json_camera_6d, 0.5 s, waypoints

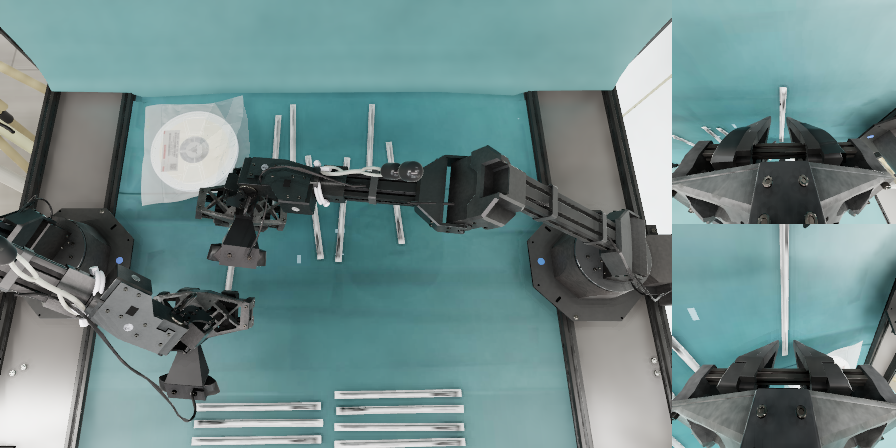R -186 1 799, -31 35 88, -95 -15 -28, 21. L -199 134 740, 5 -1 100, -100 -6 5, 25. Camera 796, -1 -29 -96
{"right": {"position": [-0.186, 0.001, 0.799], "rotation": [-0.034, 0.925, -0.377, -0.949, -0.148, -0.277], "gripper": 0.021}, "left": {"position": [-0.199, 0.134, 0.740], "rotation": [-0.059, 0.998, 0.013, -0.997, -0.060, 0.047], "gripper": 0.025}}

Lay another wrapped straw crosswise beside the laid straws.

{"right": {"position": [-0.190, -0.005, 0.788], "rotation": [-0.035, 0.925, -0.379, -0.939, -0.160, -0.303], "gripper": 0.021}, "left": {"position": [-0.206, 0.134, 0.746], "rotation": [-0.060, 0.998, 0.017, -0.998, -0.060, 0.024], "gripper": 0.026}}
